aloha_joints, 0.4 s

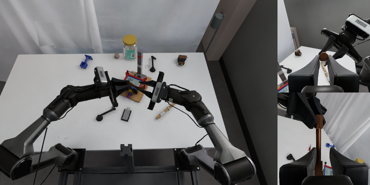R joints 1 64 -45 -94 -46 58, 242 -56 338, 42 88 -21, 86 -31 41, 25. L joints -22 68 -54 -86 41 92, 228 2 373, 32 -93 -16, -94 -33 1, 15. Camera -142 -38 951, 50 -1 -87, -1 -100 1
[-0.382, 1.193, -0.951, -1.496, 0.721, 1.601, 0.15, 0.009, 1.109, -0.794, -1.636, -0.809, 1.016, 0.25]

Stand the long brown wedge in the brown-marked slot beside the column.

[-0.352, 1.195, -0.967, -1.471, 0.691, 1.595, 0.00, -0.218, 1.045, -0.756, -1.694, -0.941, 1.068, 0.26]
